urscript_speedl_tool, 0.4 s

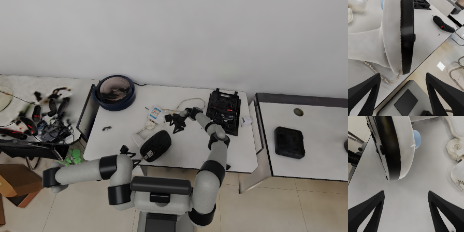R 16 1140 599, -48 83 -27, -32 12 94, 65. L -207 1164 403, 78 45 44, 61 -35 -71, 67. Camera 1284, 2 85 52, 100 -2 0

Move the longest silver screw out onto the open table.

speedl(in_tool([-0.071, 0.022, -0.041, -0.48, 0.11, 0.51]), a=5) # right
rq_move(98) # right
speedl(in_tool([-0.030, 0.008, 0.001, 0.00, 0.08, -0.01]), a=5) # left
rq_move(63) # left
